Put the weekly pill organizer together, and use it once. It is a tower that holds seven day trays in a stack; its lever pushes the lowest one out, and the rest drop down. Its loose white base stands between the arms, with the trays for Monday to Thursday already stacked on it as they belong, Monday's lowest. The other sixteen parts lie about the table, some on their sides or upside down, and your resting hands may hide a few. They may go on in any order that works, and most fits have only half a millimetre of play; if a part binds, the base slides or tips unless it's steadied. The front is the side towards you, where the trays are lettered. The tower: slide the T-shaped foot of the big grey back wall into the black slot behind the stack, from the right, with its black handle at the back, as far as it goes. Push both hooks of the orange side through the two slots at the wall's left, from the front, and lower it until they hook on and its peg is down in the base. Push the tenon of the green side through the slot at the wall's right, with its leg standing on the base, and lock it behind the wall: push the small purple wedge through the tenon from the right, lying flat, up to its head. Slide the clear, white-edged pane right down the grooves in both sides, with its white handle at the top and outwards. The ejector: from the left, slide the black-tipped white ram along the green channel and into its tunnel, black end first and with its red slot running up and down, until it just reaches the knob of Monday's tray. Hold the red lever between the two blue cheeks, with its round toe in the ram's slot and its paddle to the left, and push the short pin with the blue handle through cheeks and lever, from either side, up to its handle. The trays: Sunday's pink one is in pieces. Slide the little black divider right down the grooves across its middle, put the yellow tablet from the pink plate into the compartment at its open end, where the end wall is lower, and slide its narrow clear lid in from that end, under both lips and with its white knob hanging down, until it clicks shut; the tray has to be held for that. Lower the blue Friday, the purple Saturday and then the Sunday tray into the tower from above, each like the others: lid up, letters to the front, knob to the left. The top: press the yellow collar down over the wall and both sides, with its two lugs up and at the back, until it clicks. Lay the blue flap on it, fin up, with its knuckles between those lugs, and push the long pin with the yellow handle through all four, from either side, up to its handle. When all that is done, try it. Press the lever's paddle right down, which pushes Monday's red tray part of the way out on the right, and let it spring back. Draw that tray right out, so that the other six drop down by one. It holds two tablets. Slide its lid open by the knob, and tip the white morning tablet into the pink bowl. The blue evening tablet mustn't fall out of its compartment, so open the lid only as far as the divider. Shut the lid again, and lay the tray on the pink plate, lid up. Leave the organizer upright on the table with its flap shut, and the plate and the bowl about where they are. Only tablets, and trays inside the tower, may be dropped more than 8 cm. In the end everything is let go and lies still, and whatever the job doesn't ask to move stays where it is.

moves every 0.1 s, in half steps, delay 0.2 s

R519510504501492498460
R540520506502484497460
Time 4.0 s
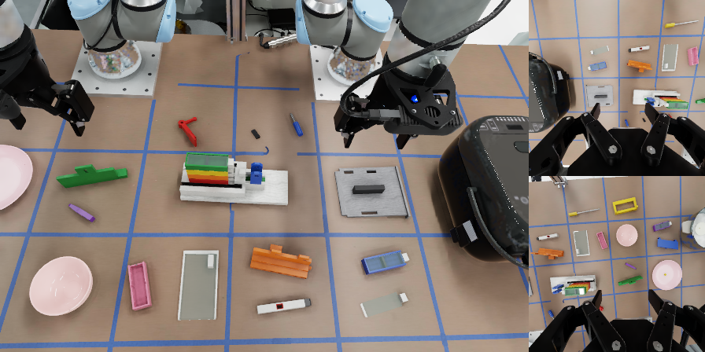C562 R424619327493600496400493504087 L554619327501600494400501498087

R582544514502466492460
R617562520504452489490
R648580526504438484460
R671592530504428481471
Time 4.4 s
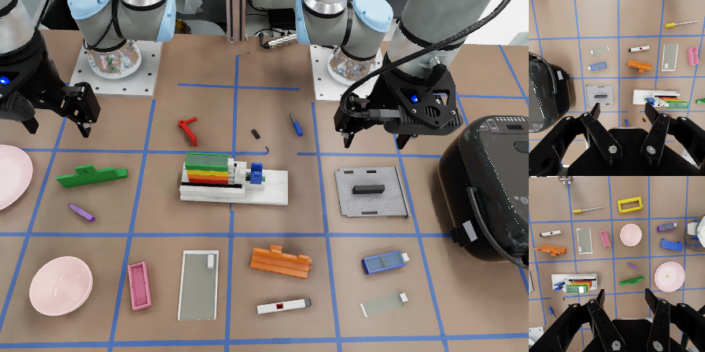C562 R428621328495600496400494497071 L554619327501600494400501498087

R683600534502424480485
R691602536502420480486
R695604536498420478492
R698604535497420477500
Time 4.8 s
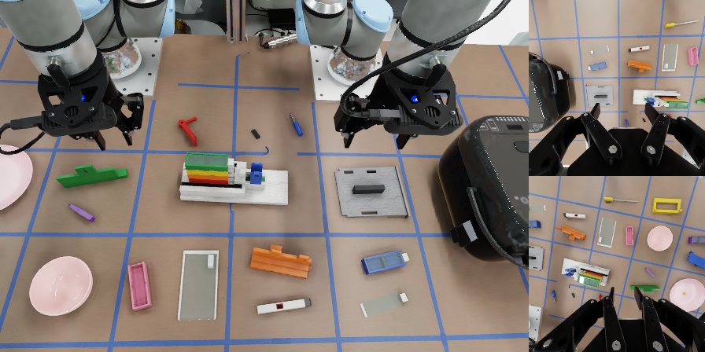C562 R448631331503600497405502470039 L554619327501600494400501498087

R701602534495424476500
R703598534494428474500
R706596533492434473500
R706592533492438470500
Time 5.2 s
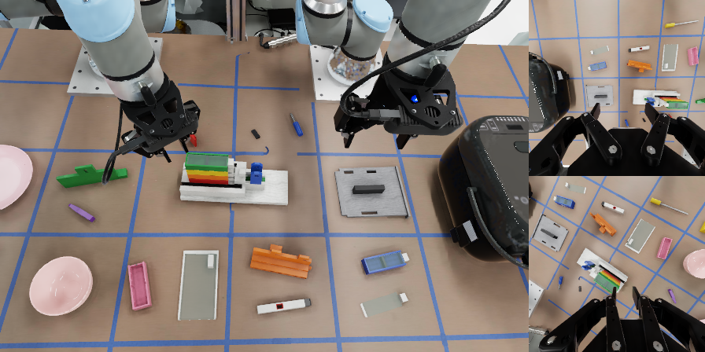C562 R471644334513599498420509441034 L554619327501600494400501498087

R709590532490442469500
R710586530490446469500
R710584530488448468500
R711582529486452467500
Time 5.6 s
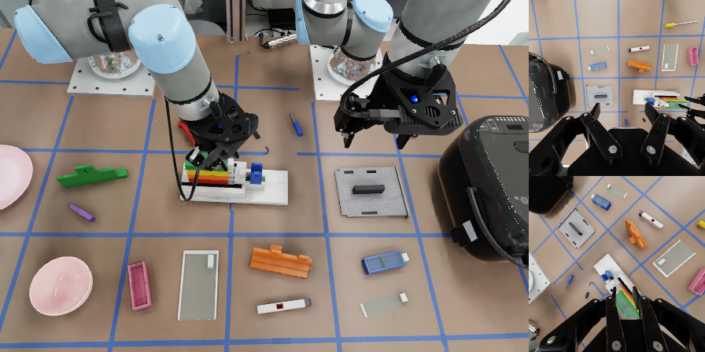C562 R496655338525597500440515422034 L554619327501600494400501498087

R712580527485452466500
R714580528485454466500
R714580528483454465500
R714580528481456464500
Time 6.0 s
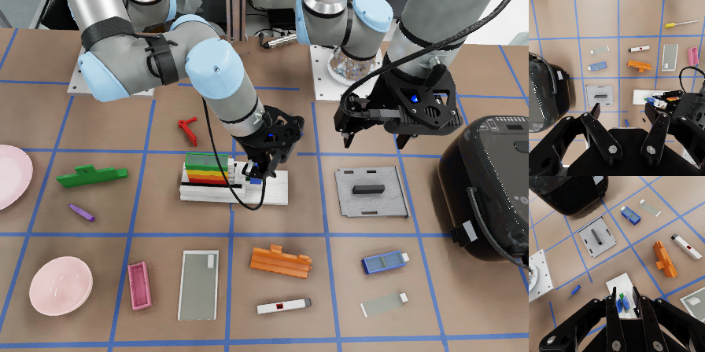C562 R521665341537593501460518410034 L554619327501600494400501498087

R713582530478456465500
R711582529478458465500
R705578528477460467500
R700576527477462467500
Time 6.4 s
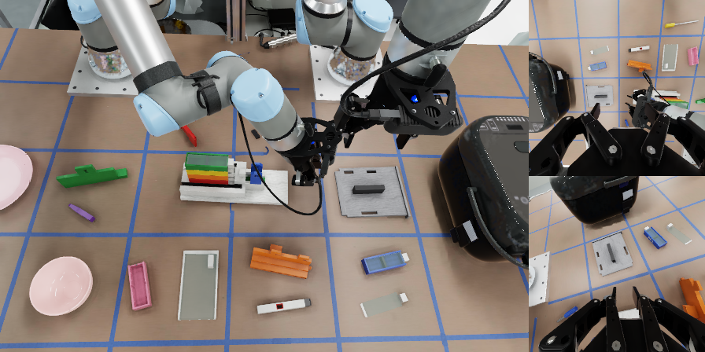C562 R547674344550586503480515403034 L554619327501600494400501498087

R677568524478466469500
R657560522481470473500
R623548518484476480500
R595538514486482483500
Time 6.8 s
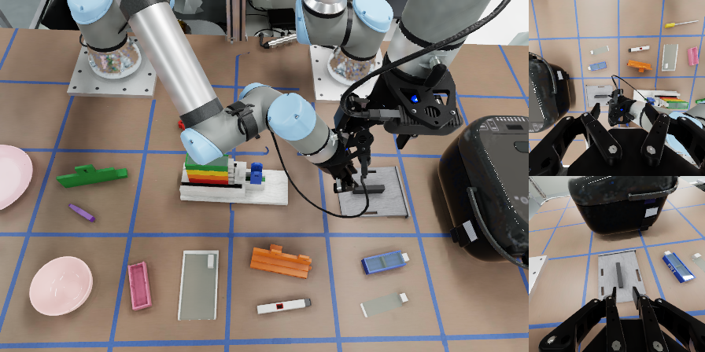C562 R570683347561579504497507400034 L554619327501600494400501498087

R563524510491488491500
R537516507494492494500
R520508505497496496500
R511504501
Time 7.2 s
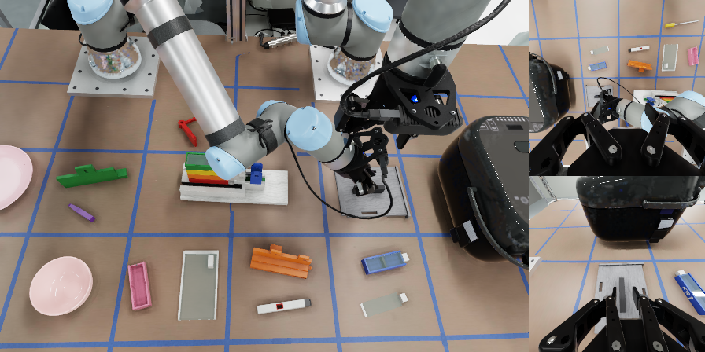C562 R583688348566575504505501400034 L554619327501600494400501498087

R506502501
R504502500
hold
hold
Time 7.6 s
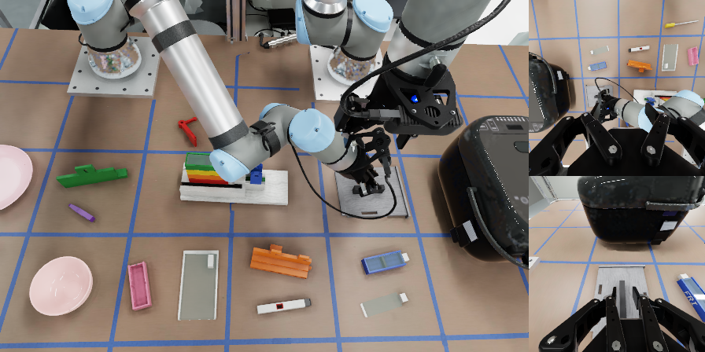C562 R584689349567574505507500400034 L554619327501600494400501498087

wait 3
R508514502
R519530504
R532548504
R543562506
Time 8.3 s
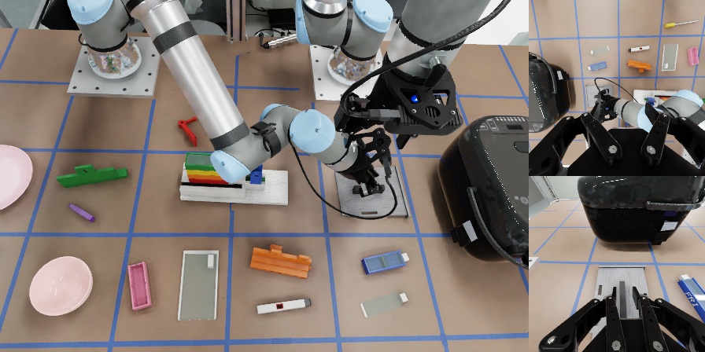C562 R585690349567574505507500400034 L554619327501600494400501498087

R543562506
R541556505
R530542503
R522530501
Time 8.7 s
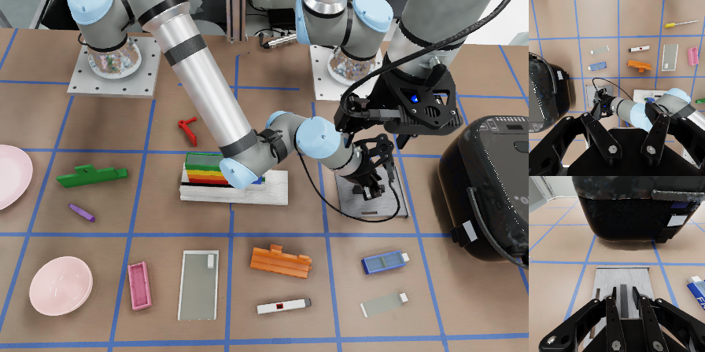C562 R590696349567574505507500400034 L554619327501600494400501498087

R513520501500500500494
R509512500500500500494
R504506500500500500466
R503504499500500500466
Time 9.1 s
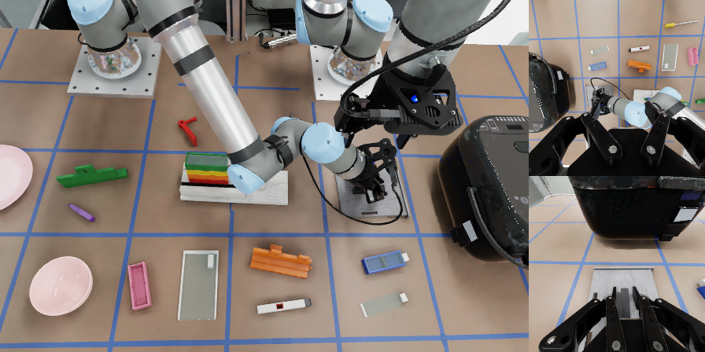C562 R593700350567574505507500400034 L554619327501600494400501498087

R500502500500500500469
R500502500500500500472
R500500500500500500481
R500500500500500500485
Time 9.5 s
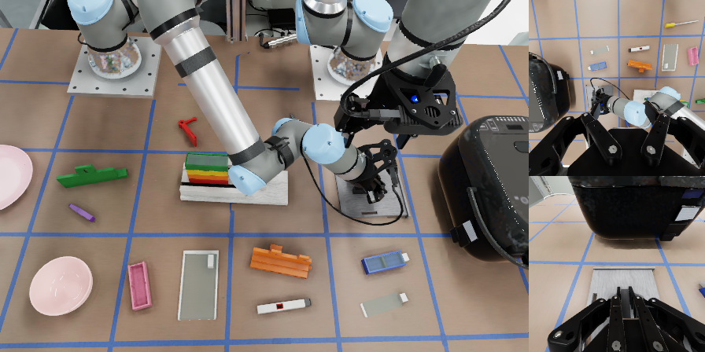C562 R593701350567574505507500400017 L554619327501600494400501498087

R500500500500500500485
R500500500500500500485
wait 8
R500482500
R500462500
R479430493503506504490
R459400486503512504490
R413398472508524507490
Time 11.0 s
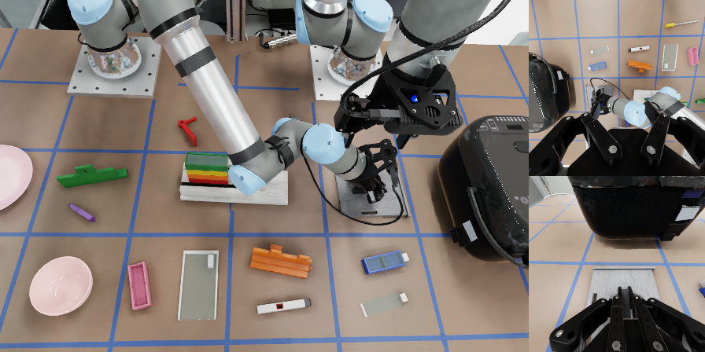C562 R593700350567574505507501400015 L554619327501600494400501498087

R372404458512534511490
R340416450516544512490
R320424445518550512490
R308428445521552512490
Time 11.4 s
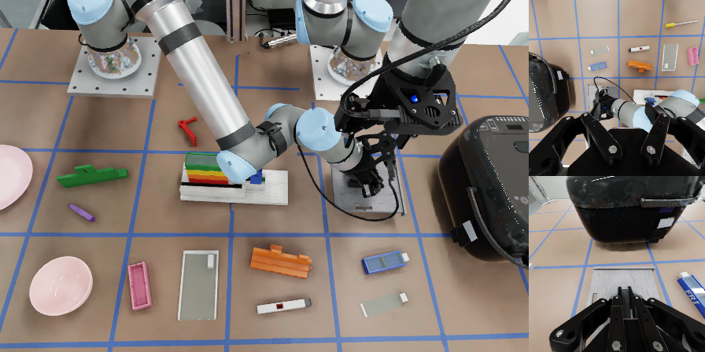C562 R585689347565576502499504400015 L554619327501600494400501498087

R303430447522552510490
R300430452526552507490
R300428457528550507490
R299428461533548502490 L495522504501500503460
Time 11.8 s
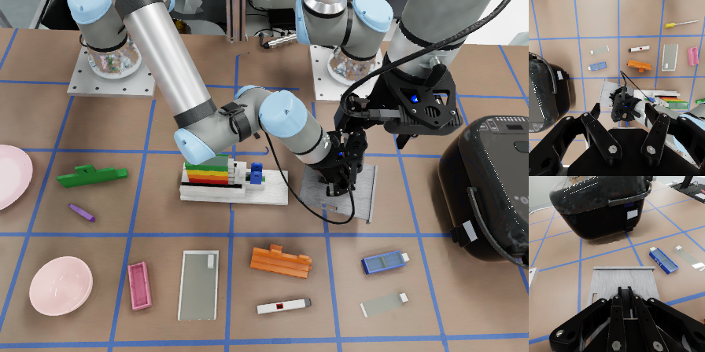C562 R562680340561579495477511403015 L554619327501600494400501498087

R299426466537546500490 L491542509501500503460
R299426470541546500490 L479590521502502505460
R300426473544544499490 L470626529502502508490
R300428477546544500490 L461662538503502511460
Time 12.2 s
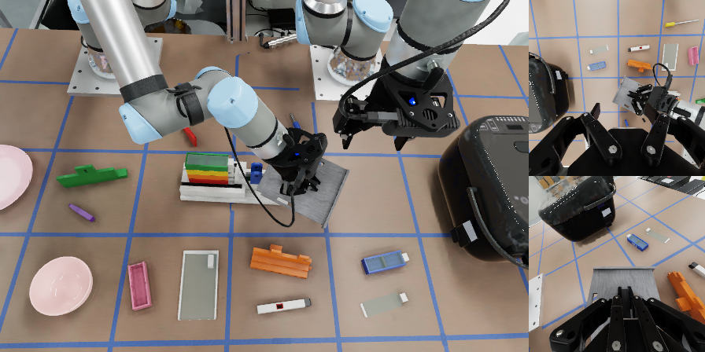C562 R538672335558581494458523412015 L554622327501600494400500498082

R298430481547544501490 L456686542504502514460
R297432485551544503490 L453702547504502514460
R295436489553544507490 L452710549506502515460
R294440495557544509490 L451714551506502515460
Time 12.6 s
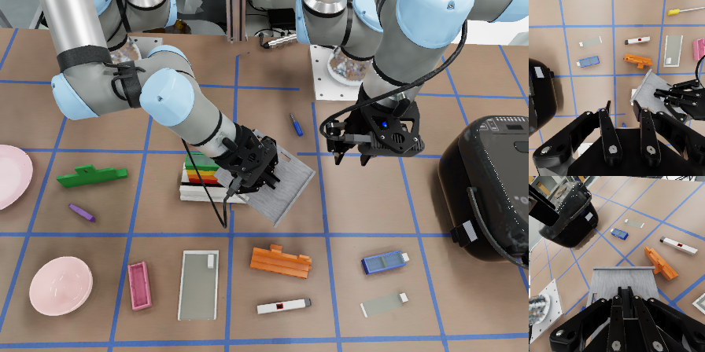C562 R514663332557582499443538427015 L550639331497600495400496499044

R292442498558544512490 L450716552506502515471
R290450502561544518490 L451710551506502515486
R290458506565542523490 L452706549506502515492
R293486513573538534490 L457682545505502512500
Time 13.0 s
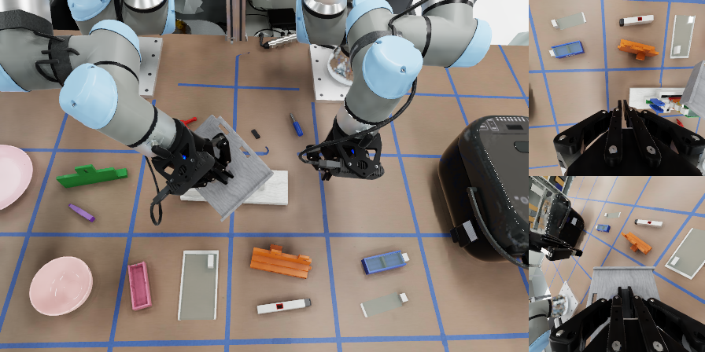C562 R489657331554584508430550449015 L544665336490600497400490499005

R298510520578534541490 L461662540503502511500
R317546528584526551490 L471626532502502508500
R334576535589520559490 L476598526503502506500
R356602541587510565490 L486564517
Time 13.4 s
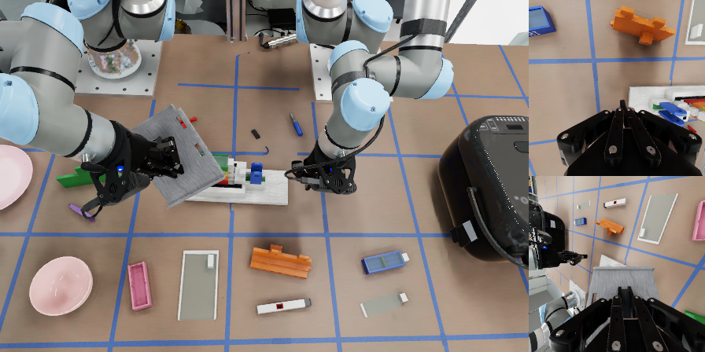C562 R465655331546585524417551477015 L539687342485599499401485500000

R373620543585504568490 L491538511
R392624541578498569490 L494522506
R407622540570496567490 L497510505
R434604532557494557490 L498506503
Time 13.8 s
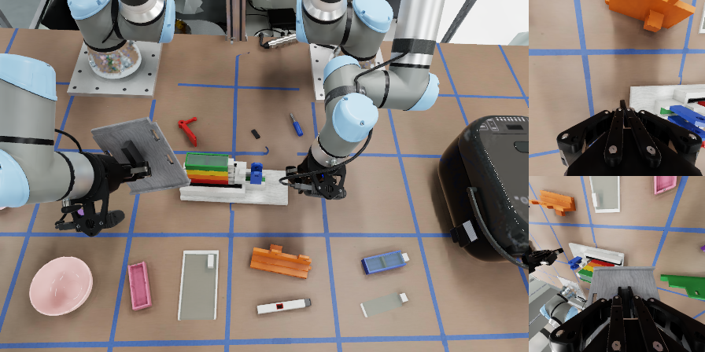C562 R446666336526581553405532499015 L537696344483599500401483500000

R456590526544494548490 L499504502
R486566517530494533490
R508546511519496520490
R513528505510498510490
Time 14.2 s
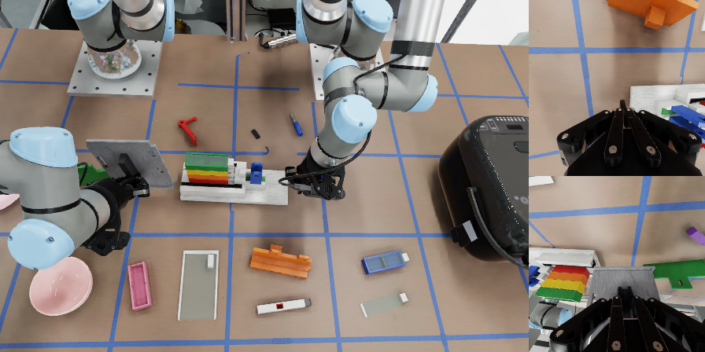C562 R437680340507568573400508502015 L537697344483599501401483500000

R512516502504498505490
R509508500
R504504500
hold
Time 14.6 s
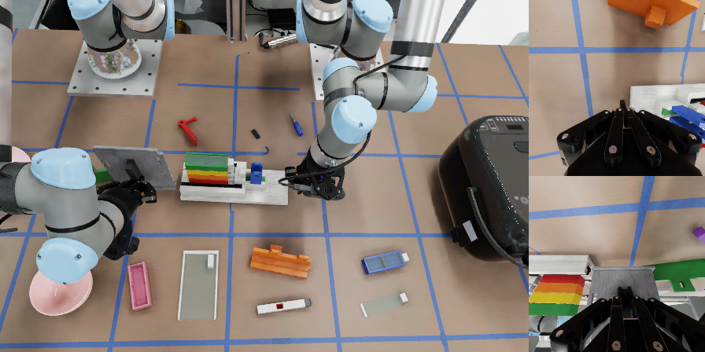C562 R438684341501564577400501501015 L537698344483599501401483500000

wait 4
R504498500 L493516501
R509496500 L484534500
R513496501 L478542499
R515496502 L474546501
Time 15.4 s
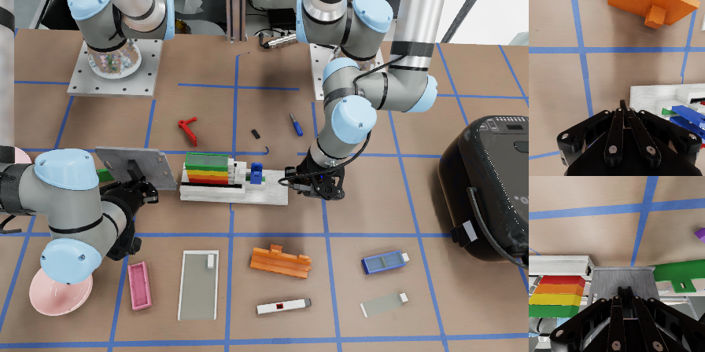C562 R439685341501564577400501500015 L536698344483599501401483501000

R518496501 L479536500
R516498500 L486524501
R515498502 L492514502
R513498501 L496508503
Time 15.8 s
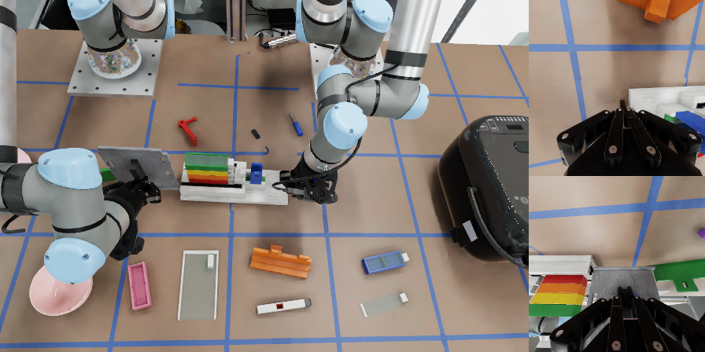C562 R441684341501564577400501500015 L534703344483599501401483501000

R513498501 L499504502
R512498500
R513498501
R516498500
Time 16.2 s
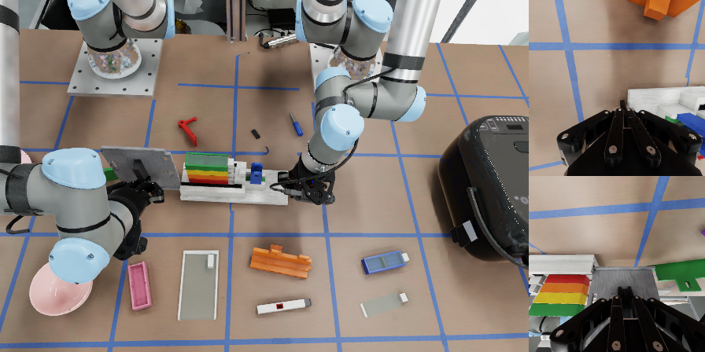C562 R442684341501564577400501500015 L533704344483599501401483501000

R520498502
R521500500
R521500500503502499490
R520500502
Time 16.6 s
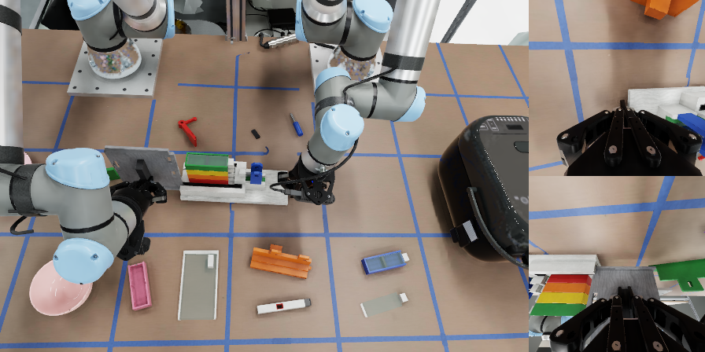C562 R444684341501564577400501500015 L533704344483599501401483500000

R515500502
R511498501
R506498501
R504498500
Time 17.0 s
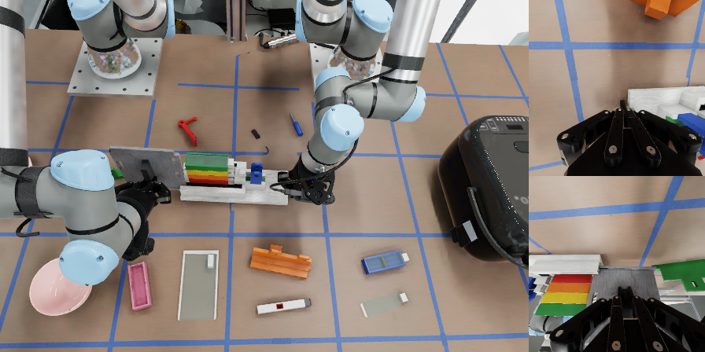C562 R446684341501564577400501501015 L533704344483599501401483500000

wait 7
R507500499501498498490
R517502498502498497490
R529502498503498495490
R539502496504498493490
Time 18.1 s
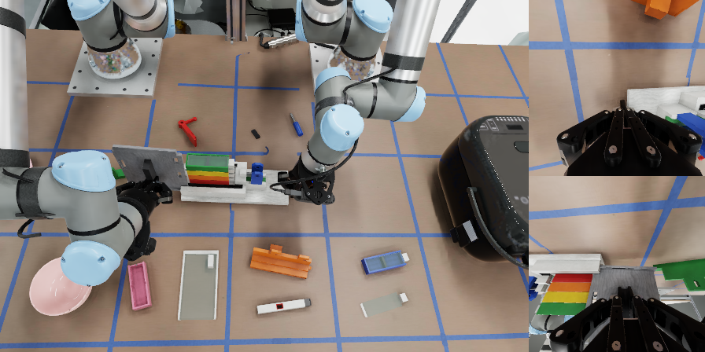C562 R447684341502563578400501501016 L533704344483599501401483500000

R549500498503498495490
R563500498
R567500499
R572500499
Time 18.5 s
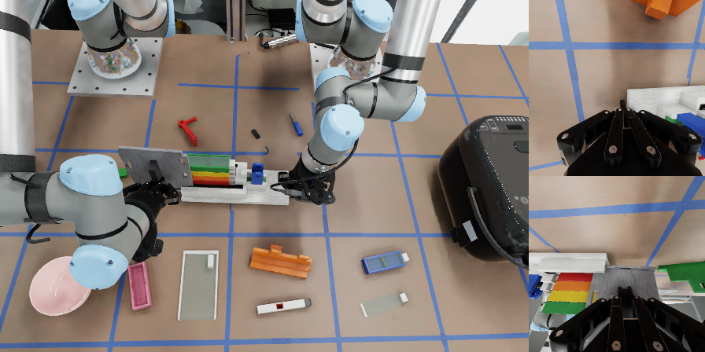C562 R451684341502562578400503500016 L533704344483599501401483500000

R573500500
R575500501
R575500501
R575500501
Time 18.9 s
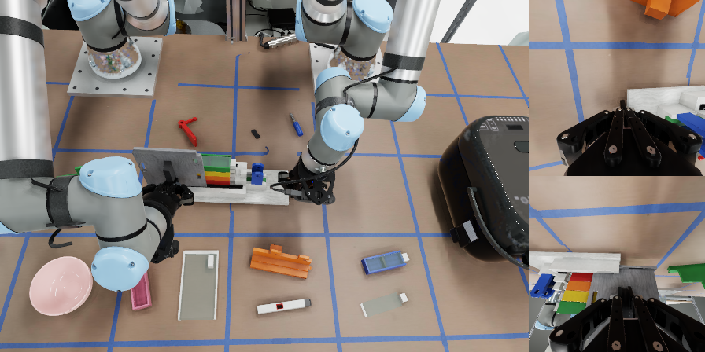C562 R459684341502562579400504500016 L533704344483599501401483500000

R576500499
R576502499
R574502498
R573502500
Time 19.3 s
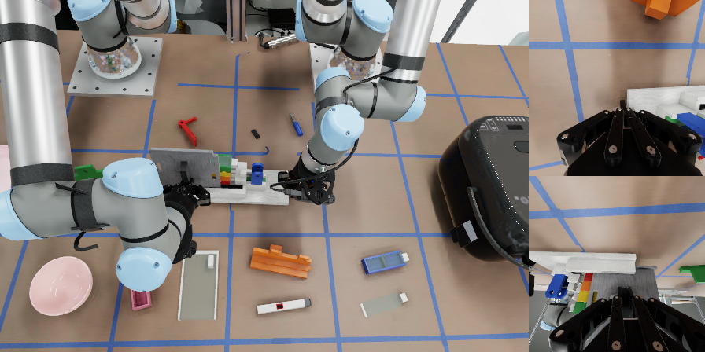C562 R468684341502562579400504500016 L533704344483599501401483500000

R560500499
R548500500
R537500500
R530500500
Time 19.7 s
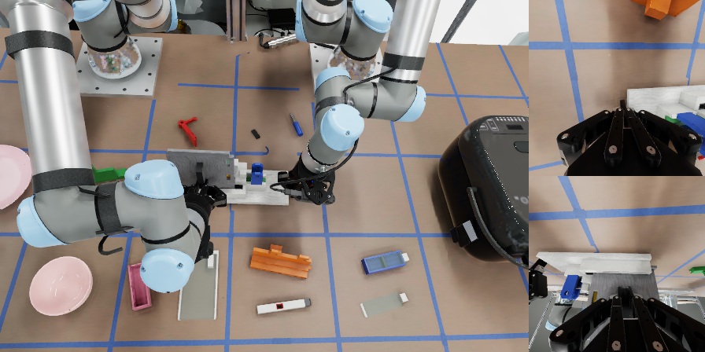C562 R477684341502562579400504500016 L533704344483599501401483500000

R521500500
R518502501
R512502500
R507502499
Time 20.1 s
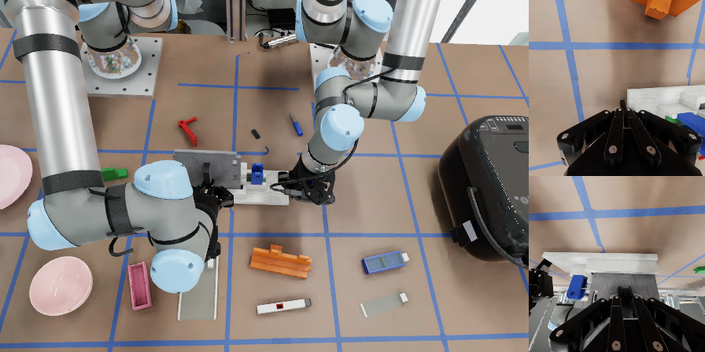C562 R480684341502562579400504500016 L533704344483599501401483500000

R504500500
hold
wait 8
R503500499500500500514
R503500499500500500512
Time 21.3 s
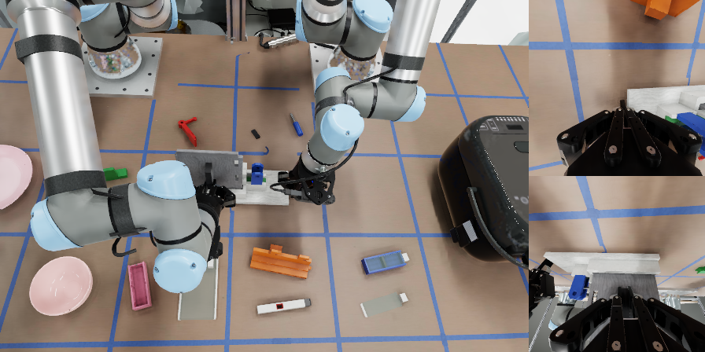C562 R481684341502562579400504500015 L533704344483599501401483500000

R503500499500500500512
R503500499500500500512
R503500499498500499511
hold
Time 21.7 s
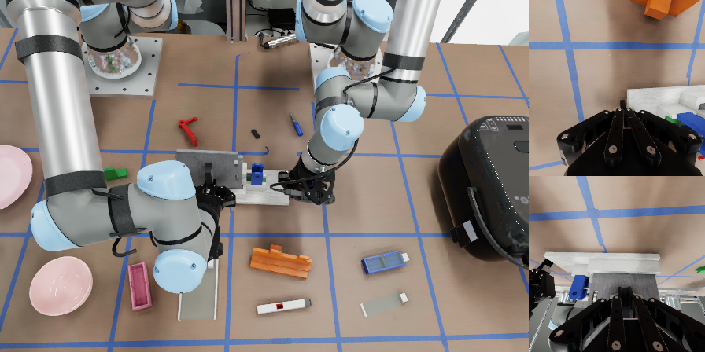C562 R481684341502561579400504500022 L533704344483599501401483500000

hold
hold
hold
hold
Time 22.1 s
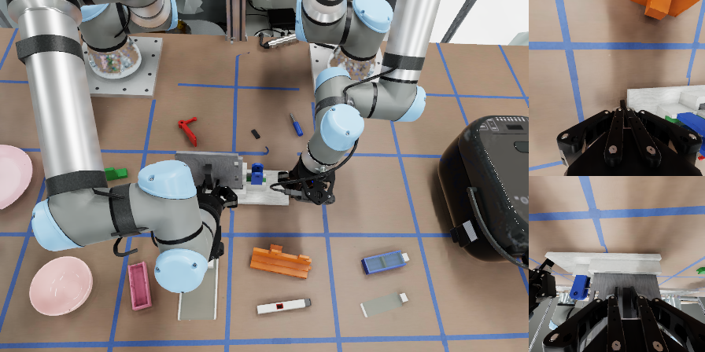C562 R481684341502562579400504500027 L533704344483599501401483500000

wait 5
R501490487 L512486500
R500478470 L522472501
R500464452 L522440514491508500500
R497456439 L518412526482518499500
R498458442 L486418561461542492500
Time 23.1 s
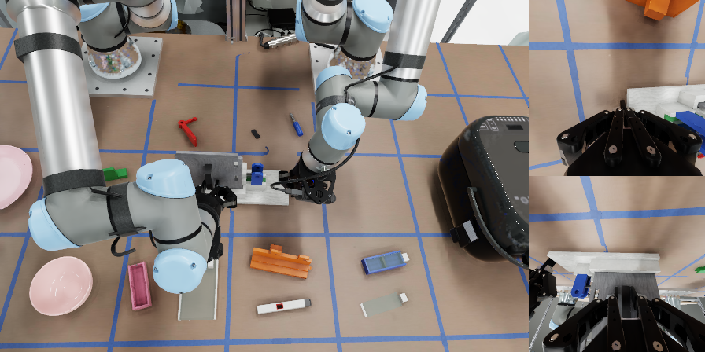C562 R481682339503562578400504500027 L534703344483599500402483501000

R497462448 L455432592443564487500
R500474463 L430448612427582475500
R499484477 L414460626418592466500
R501494487 L403466615413598451500
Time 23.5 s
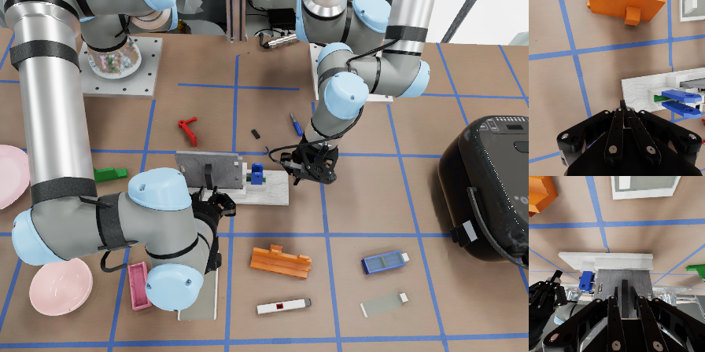C562 R481677333503562578400504500027 L533693350484598489403486518000

R499498493 L397466603408602439500
L391464563406604427500
L390462528405604419500
L395462491411594413500
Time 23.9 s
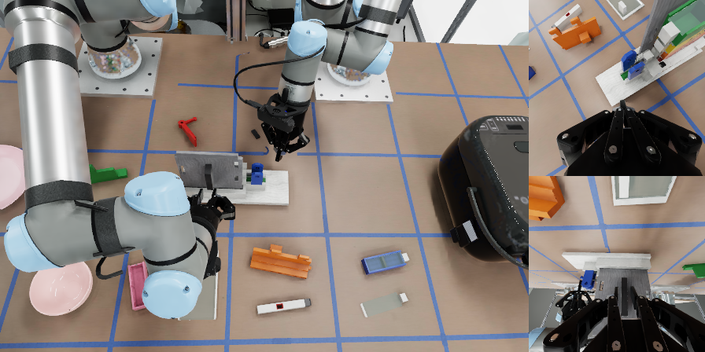C562 R481675330503562578400504500027 L521689363491591460418517555000

L399464467415584411500
L413468456426568415500
L423474453437554421500
L442482461451538436500
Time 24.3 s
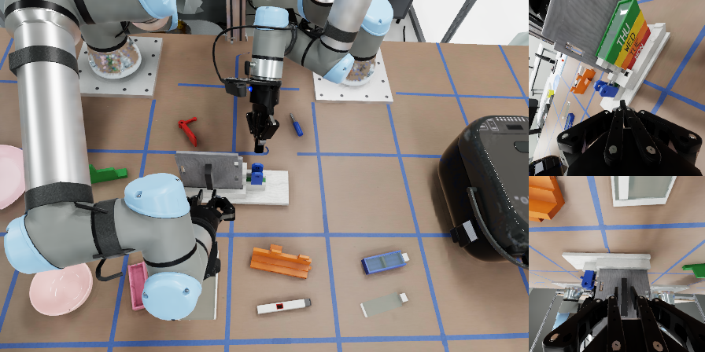C562 R481676330502562578400504500027 L508685363497572430459563566000

L456486468462526449500
L472492480476516466500
L485496487486510481500
L494498494492504489500
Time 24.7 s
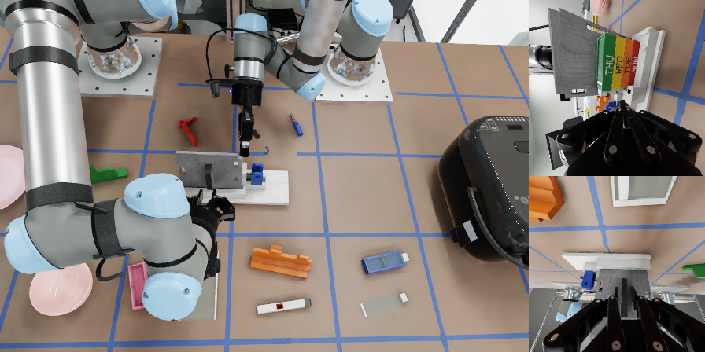C562 R481676330502562578400504500027 L500682358500554416492584554000

L499500497497502494500
hold
hold
hold
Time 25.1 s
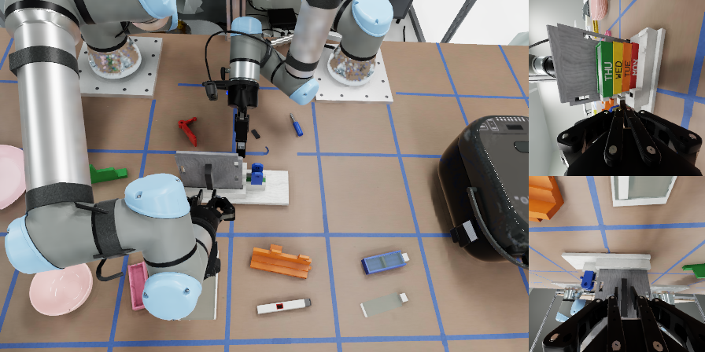C562 R481676330502562578400504500027 L498681357501550414499586550000

hold
hold
hold
hold
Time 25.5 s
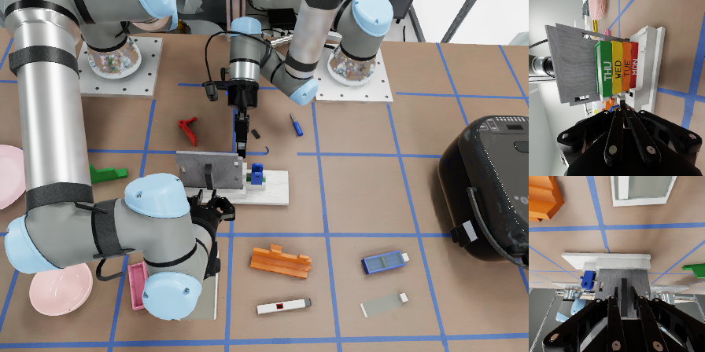C562 R481676330502562578400504500027 L498681357501550413500587550000

L498510487
L495518476
L490518469
L486516467
L484512475
L482506483
L483504490
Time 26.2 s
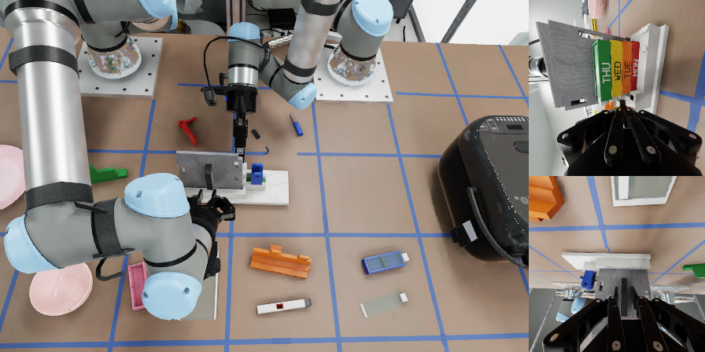C562 R481676330502562578400504500027 L497683354501550413500587550000

L482502495
L485502498
L491502500
L494502499
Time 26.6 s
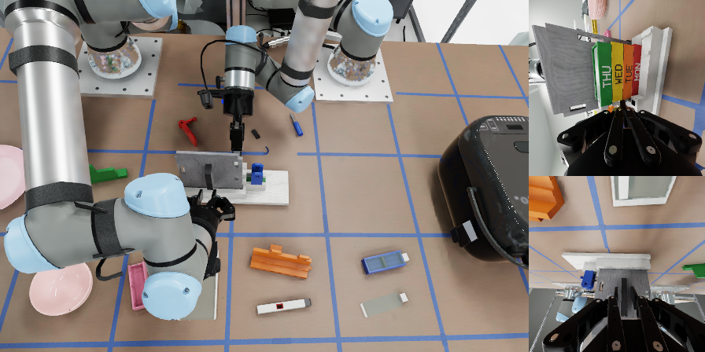C562 R481676330502562578400504500027 L495684352501550413500587550000

hold
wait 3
R484500500490500501500 L509492517
R467498498478500502500 L521482532
R436496496460500503500 L550458533510494510540
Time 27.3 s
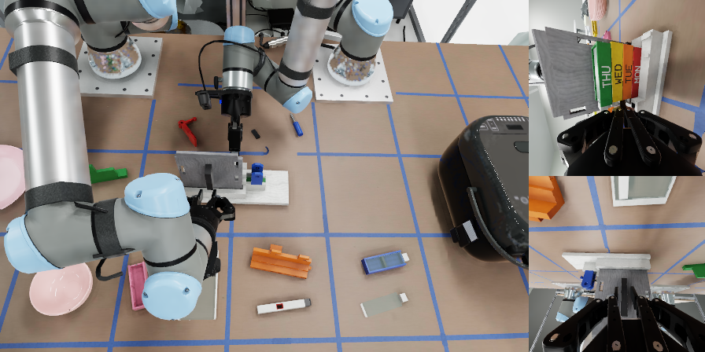C562 R481676330502562578400504500027 L494684352501550413500587550000

R408492492442500502500 L577432530521488521540
R399490492435500502500 L605422497541474537540
R396490492435500502500 L627420466557462550540
R413490492444500501500 L642422439568450559538
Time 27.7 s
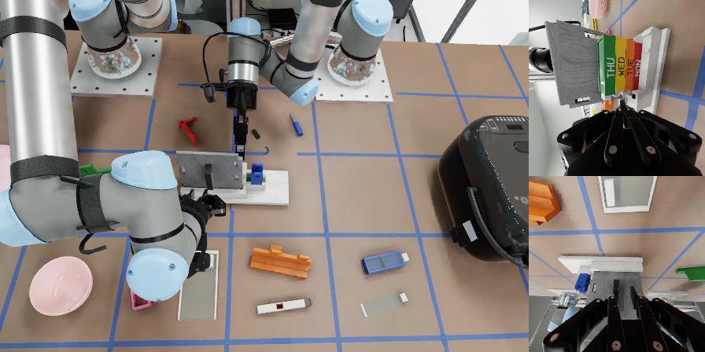C562 R474675330502573569400504499027 L499680355501553415496585553005

R430492495455500502500 L650426424575440563522
R454496497469500501500 L644442406575426567508
R470498500481500501500 L635456390573412571508
R484498500491500500500 L598500374556404575500
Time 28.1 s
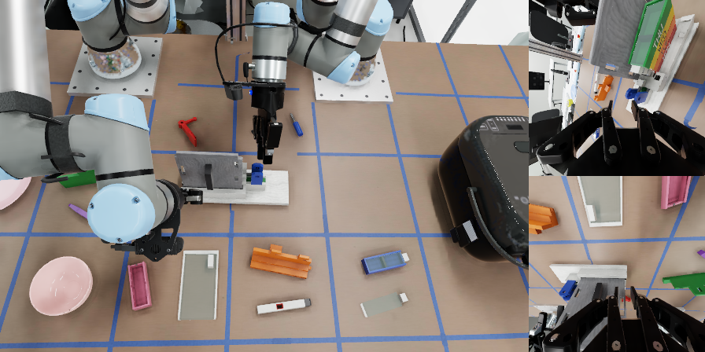C562 R464674329501587549400503498027 L515671348501574433468564570042

R491500500 L562538361540396575500
R496500500 L523574361520398571500
L494600364508404564500
L478604380499416555500
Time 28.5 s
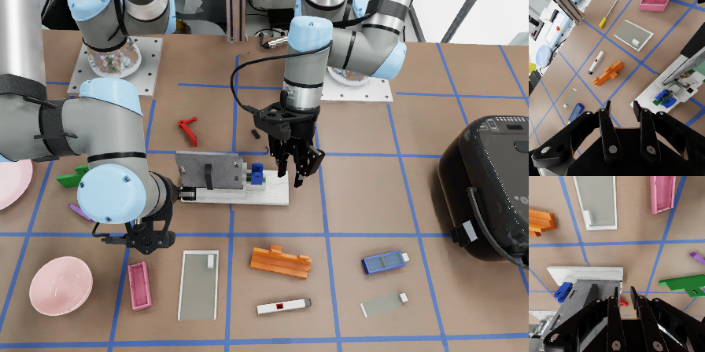C562 R461674328501590544400502498027 L527670333498588453427531562047

L470600394495428545500
L473582418496446537500
L477564439496458528500
L483542461496474519500
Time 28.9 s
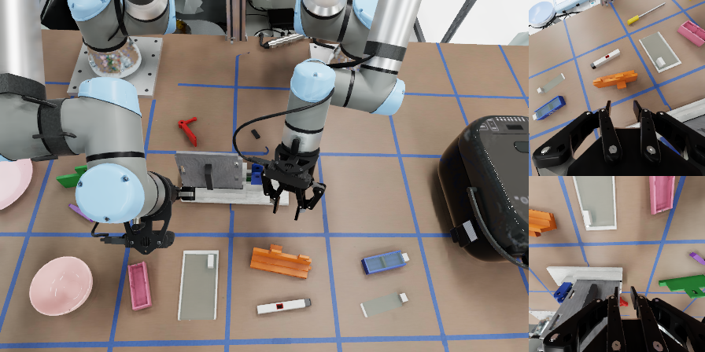C562 R461674328501590544400503498027 L525682318494588454405510531047

L490524476498484512500
L493512487499492506500
L497504494
L497502496
